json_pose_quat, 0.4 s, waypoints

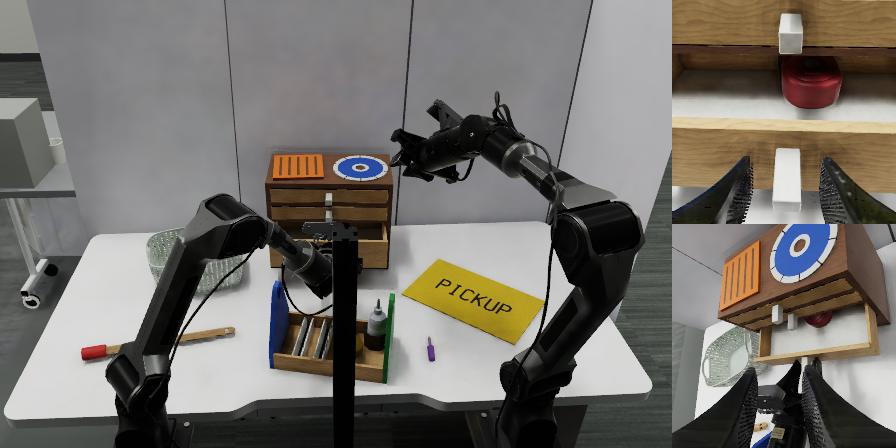R 352 -134 356, 68 46 -57, 1 -78 -63, 26. L 420 5 105, 90 -4 -43, -5 -100 0, 39. Camera -657 28 870, 84 -3 -54, -4 -100 0
{"right": {"position": [0.352, -0.134, 0.356], "rotation": [0.310, -0.878, 0.118, -0.344], "gripper": 0.026}, "left": {"position": [0.420, 0.005, 0.105], "rotation": [0.013, 0.844, -0.018, 0.536], "gripper": 0.039}}

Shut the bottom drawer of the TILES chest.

{"right": {"position": [0.352, -0.134, 0.357], "rotation": [0.307, -0.880, 0.115, -0.342], "gripper": 0.025}, "left": {"position": [0.473, 0.001, 0.112], "rotation": [0.015, 0.840, -0.019, 0.542], "gripper": 0.040}}
